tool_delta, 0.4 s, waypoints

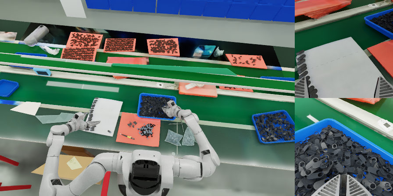R 176 1366 669, -40 74 55, 81 0 59, 8. L -391 1273 532, 41 69 60, 83 0 -56, 119. Camera 1424, 2 87 49, 100 -3 0

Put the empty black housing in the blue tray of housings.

R488501508499499500492 L500500500
